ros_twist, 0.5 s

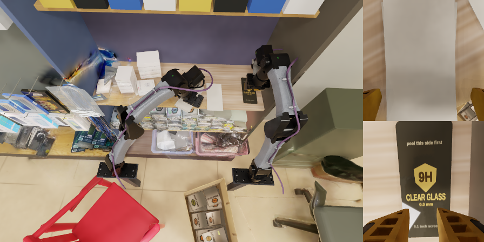R 387 -319 749, 25 -1 -97, -4 -100 0, 25. L 329 -5 724, 37 -18 -91, -46 -89 -1, 93. Camera -187 8 1464, 46 2 -89, 5 -100 0

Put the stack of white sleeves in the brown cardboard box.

right_twist: {linear: {x: 0.000, y: 0.000, z: 0.000}, angular: {x: 0.00, y: 0.00, z: 0.00}}
right_gripper: {position: 0.024}
left_twist: {linear: {x: 0.006, y: -0.001, z: -0.031}, angular: {x: 0.05, y: 0.05, z: 0.01}}
left_gripper: {position: 0.093}
